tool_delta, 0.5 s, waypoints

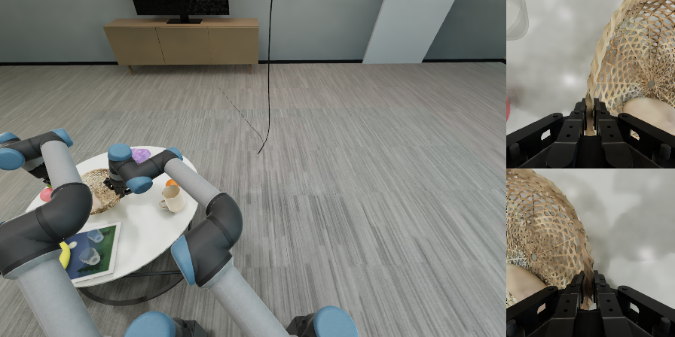R -597 789 606, -40 91 4, 91 41 -9, 9. L -847 787 631, 31 95 -5, 94 -32 -12, 7. Camera 881, 0 72 70, 100 0 0

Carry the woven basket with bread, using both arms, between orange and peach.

R535523484500501500491 L528516504501501500493
